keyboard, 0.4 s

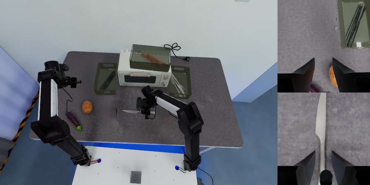R 47 918 414, -32 95 3, 6 -1 100, 30. L -391 735 503, 2 88 47, 100 0 -4, 35. Camera 939, 2 85 52, 100 -2 0

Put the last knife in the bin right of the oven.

R> f9
